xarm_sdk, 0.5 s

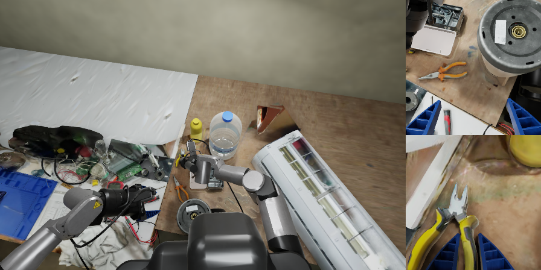R 532 97 21, 53 31 -79, 23 -95 -21, 20. L 245 204 274, 16 -59 -79, -97 -26 0, 69. Camera 50 13 1150, 49 -1 -87, -3 -100 -1
right.set_servo_cartesian([531.7, 97.5, 21.3, -164.8, -35.1, 5.0])
right.set_gripper_position(162)
left.set_servo_cartesian([245.4, 203.8, 274.4, -179.7, -37.6, -75.3])
left.set_gripper_position(575)

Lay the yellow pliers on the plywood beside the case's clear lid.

right.set_servo_cartesian([532.0, 97.6, 16.7, -164.9, -35.1, 5.0])
right.set_gripper_position(264)
left.set_servo_cartesian([246.0, 206.4, 274.4, -179.8, -37.7, -75.0])
left.set_gripper_position(584)
